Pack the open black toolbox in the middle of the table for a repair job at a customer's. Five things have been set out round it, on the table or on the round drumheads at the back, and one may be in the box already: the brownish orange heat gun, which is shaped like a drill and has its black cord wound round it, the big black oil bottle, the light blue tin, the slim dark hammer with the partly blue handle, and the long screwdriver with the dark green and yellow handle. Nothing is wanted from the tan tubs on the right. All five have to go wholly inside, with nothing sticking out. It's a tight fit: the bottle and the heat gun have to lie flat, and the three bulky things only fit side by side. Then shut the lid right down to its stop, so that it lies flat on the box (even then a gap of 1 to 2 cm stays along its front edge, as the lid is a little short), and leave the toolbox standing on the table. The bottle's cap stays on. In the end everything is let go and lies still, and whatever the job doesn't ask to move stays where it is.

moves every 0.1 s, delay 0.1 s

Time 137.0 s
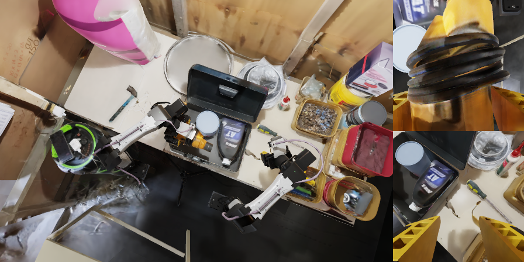C580 R586799284481582554594499533057 L489816302536590478456496410087

L512506493498505496490
L510507494498504496490
L506511491496504498490
L504515488495503500490
L502519487494503501490
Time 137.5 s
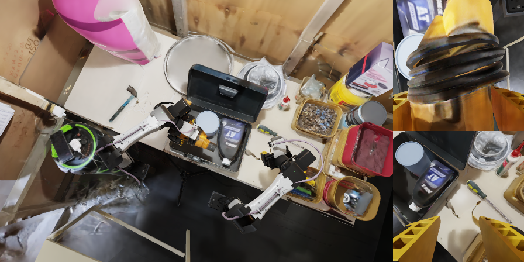C580 R586799284481582554594499533057 L494816304541589481453502412087

L501521486494503501490
L500519487494503502490
L499515486493503502490
L498513486493503502490
L498512486493503502490
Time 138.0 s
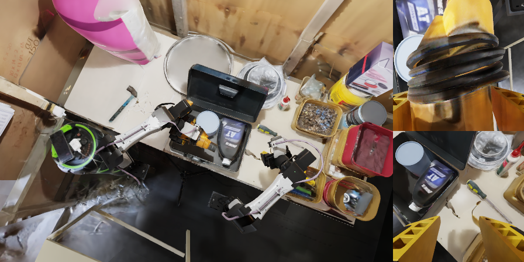C580 R586799284481582554594499533057 L495819304542589481453503412087

L498512486493502502490
L498512486494503502490
L498510488495502502490
L499506493496501501490
L500502496
hold
